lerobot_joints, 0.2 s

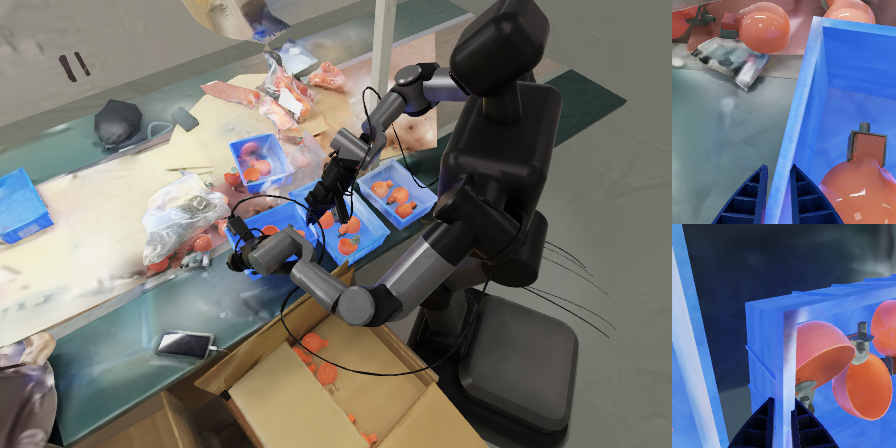R joints -72 -27 75 -87 131 -53 30, 428 102 139, 31 42 -86, 50 69 52, 9. L joints -32 47 -23 -79 -135 -46 -86, 566 299 136, 66 -15 -74, -34 -93 -12, 13. Camera 49 744 1148, 24 -54 -81, -91 -41 0
{"right_j1.pos": -72.0, "right_j2.pos": -26.7, "right_j3.pos": 74.9, "right_j4.pos": -86.9, "right_j5.pos": 130.5, "right_j6.pos": -53.0, "right_j7.pos": 30.2, "right_grip.pos": 9, "left_j1.pos": -31.9, "left_j2.pos": 46.8, "left_j3.pos": -22.6, "left_j4.pos": -78.6, "left_j5.pos": -135.1, "left_j6.pos": -46.1, "left_j7.pos": -85.7, "left_grip.pos": 13}

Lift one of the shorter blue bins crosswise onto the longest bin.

{"right_j1.pos": -72.4, "right_j2.pos": -29.4, "right_j3.pos": 74.3, "right_j4.pos": -90.2, "right_j5.pos": 129.1, "right_j6.pos": -53.6, "right_j7.pos": 29.6, "right_grip.pos": 0, "left_j1.pos": -30.6, "left_j2.pos": 47.5, "left_j3.pos": -21.7, "left_j4.pos": -83.8, "left_j5.pos": -138.1, "left_j6.pos": -49.2, "left_j7.pos": -90.2, "left_grip.pos": 0}
